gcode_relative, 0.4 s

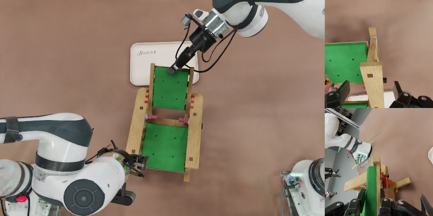R 348 -14 254, -50 69 -52, 65 -10 -75, 26. L 68 131 236, 40 -8 -91, 20 98 0, 73. Camera -82 7 1034, 35 2 -94, -1 -100 -2

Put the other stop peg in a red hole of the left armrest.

T1 G91 G1 X-0.4 Y0.1 Z0.6 A0.0 B0.0 C0.0 S0.3
T2 G91 G1 X0.2 Y0.5 Z0.2 A0.0 B0.0 C0.0 S73.5
